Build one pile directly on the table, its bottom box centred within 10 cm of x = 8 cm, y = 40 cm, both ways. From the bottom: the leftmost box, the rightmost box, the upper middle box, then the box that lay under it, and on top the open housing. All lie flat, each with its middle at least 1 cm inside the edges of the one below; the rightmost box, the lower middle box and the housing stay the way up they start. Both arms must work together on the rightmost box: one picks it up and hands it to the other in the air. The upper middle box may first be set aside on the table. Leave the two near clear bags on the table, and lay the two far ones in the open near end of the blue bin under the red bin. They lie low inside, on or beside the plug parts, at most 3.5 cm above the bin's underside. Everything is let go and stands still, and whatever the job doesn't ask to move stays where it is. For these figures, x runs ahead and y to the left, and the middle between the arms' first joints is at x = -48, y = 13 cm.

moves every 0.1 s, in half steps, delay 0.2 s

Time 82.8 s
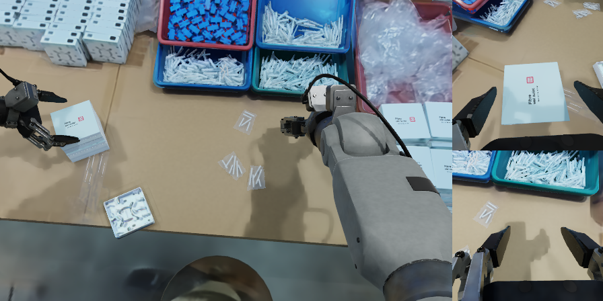C565 R539692360495582557600500508073e544583238 L421690357564571529541500409100e307613277

R452506511500514500500 L538488436
R454512510498514501500 L539496434
R455514511498516501500 L538504430
R465510508500510500500 L526506450500500500500
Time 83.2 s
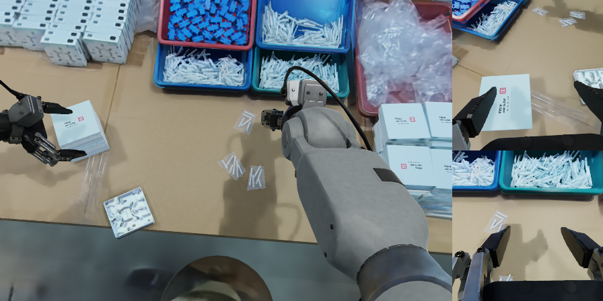C565 R531692363503581558600500496073e541582242 L428686346564571530541500409100e305612274

R464512506500508500500 L523514453
R465518508498514501500 L529522448
R452520511498516501500 L535528432
R467514507499510498500 L525520448
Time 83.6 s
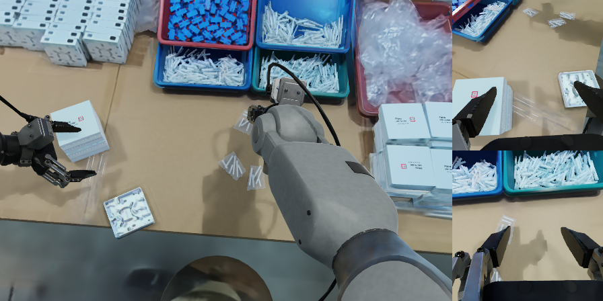C565 R524695365509582557599500484073e537583247 L435689335564570531542501409100e305614275

R467518507499508498500 L525524451
R469520510500514500500 L527530454500498500500
R464522509498512501500e495534522 L527534444
R474516509500508500500e504538515 L522528454e515498519
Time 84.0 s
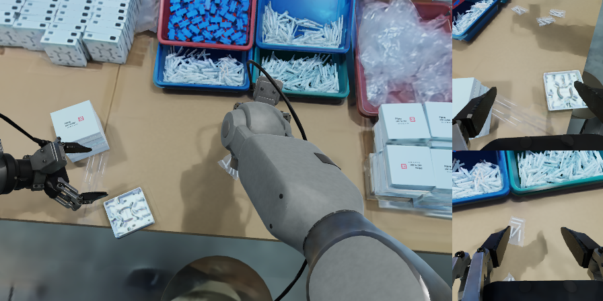C565 R519697366514582556597500476073e534585251 L439693327564570531543501410100e307615277

R482510507500506503500 L514518470e513494515
R487508503498506501500 L509514477
R489506506 L509510482
R485510504500504500500e507528505 L509512480
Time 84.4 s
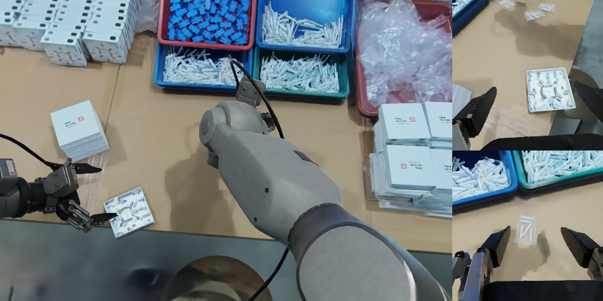C565 R514700368517582555595500470073e533590255 L443698319564571531543501409100e309615280

R493508504e513534503 L509510482
R490508503500504503500 L507510484
R493506504 L506510485
R493506504500504500500 L506510485
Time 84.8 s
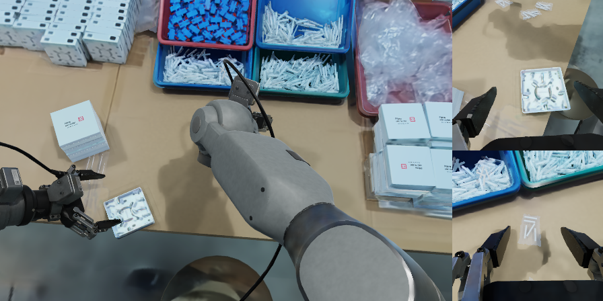C565 R512701368519582554594500467073e534593256 L445699317564571531542501409100e311616282

R491506502e505524503 L507508486
R493504501e510528500 L504506489
R497506500 L501504494
R500504500
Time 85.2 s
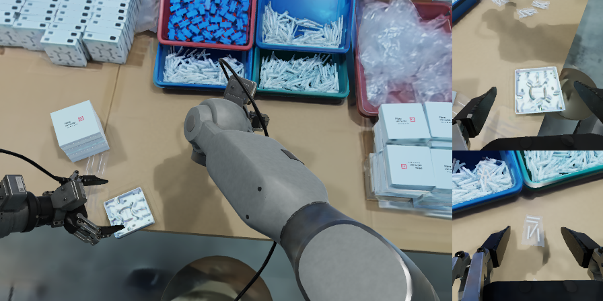C565 R511701369520582554594500465073e534596256 L446701314564571531542501409100e312617283

hold
hold
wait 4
R500514503500502500480 L507512499
R501528507500504500480 L513526500
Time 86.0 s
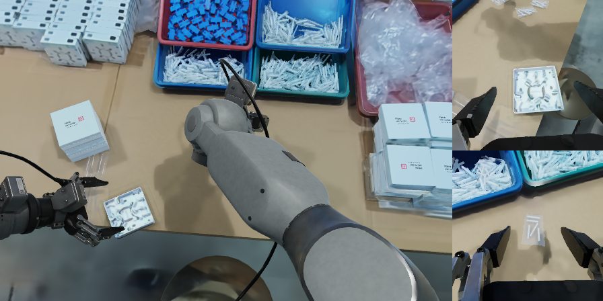C565 R511702369520582554594500465073e534598257 L446701314564571530542501409100e313617284

R502542509500502500484 L513542503
R505548509500502500494 L512550505
R505540506e501540507 L507544505
R503530503e504534505 L501534504
